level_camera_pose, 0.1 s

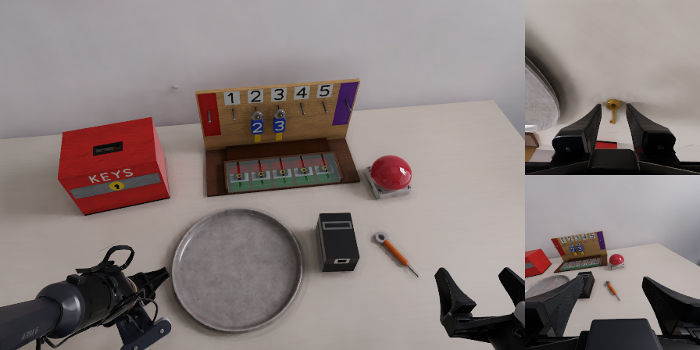R 313 510 204, -11 23 97, 98 16 7, 99. L -249 678 228, -21 94 27, -82 -1 -58, 42. Camera 698, 0 79 61, 100 0 0
R578627301489523597598516507099 L438670307479594527418499442042

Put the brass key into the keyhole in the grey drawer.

L437671307480594528419500442041
